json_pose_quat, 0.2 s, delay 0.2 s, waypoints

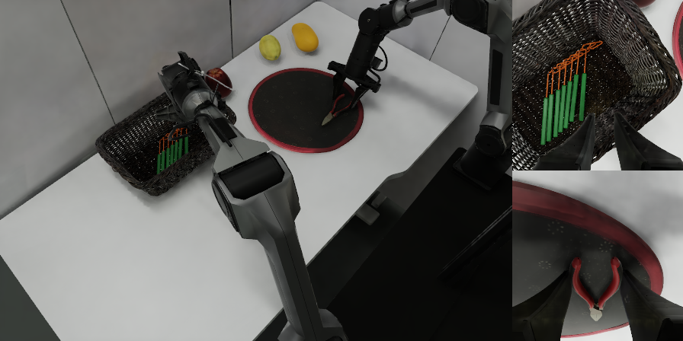R 354 -262 20, -5 34 -94, -99 -12 1, 47. L 492 126 137, 27 -23 -93, -59 -81 3, 17. Camera -14 451 839, 38 -39 -84, -71 -71 1
{"right": {"position": [0.354, -0.262, 0.020], "rotation": [0.112, -0.736, 0.654, 0.133], "gripper": 0.047}, "left": {"position": [0.492, 0.126, 0.137], "rotation": [0.071, 0.935, -0.303, 0.168], "gripper": 0.017}}

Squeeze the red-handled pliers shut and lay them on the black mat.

{"right": {"position": [0.358, -0.259, 0.067], "rotation": [0.112, -0.735, 0.655, 0.134], "gripper": 0.004}, "left": {"position": [0.457, 0.129, 0.165], "rotation": [0.065, 0.935, -0.300, 0.178], "gripper": 0.016}}
